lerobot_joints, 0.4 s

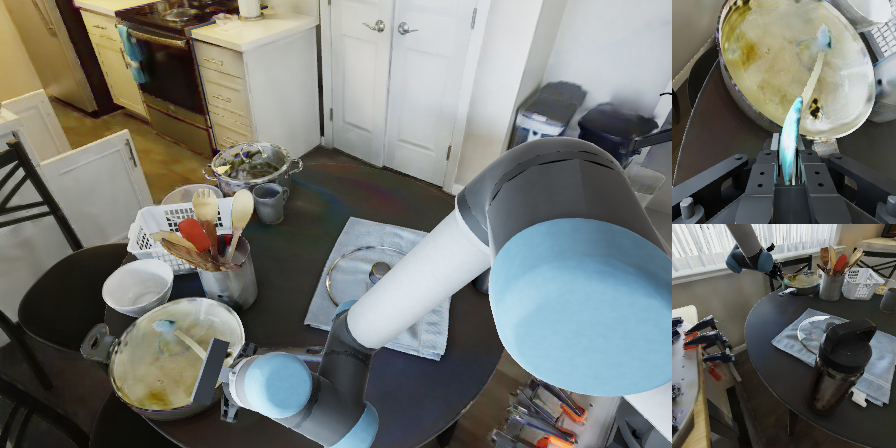R joints -152 -42 103 -185 -110 -12, 616 379 119, 63 -5 -77, 42 -82 40, 11. Camera 203 549 825, 51 -57 -64, -75 -66 -1
{"j1.pos": -152.3, "j2.pos": -42.3, "j3.pos": 102.8, "j4.pos": -185.0, "j5.pos": -109.8, "j6.pos": -12.5, "grip.pos": 13}

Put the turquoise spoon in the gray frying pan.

{"j1.pos": -152.3, "j2.pos": -42.2, "j3.pos": 102.7, "j4.pos": -185.3, "j5.pos": -109.9, "j6.pos": -12.6, "grip.pos": 6}
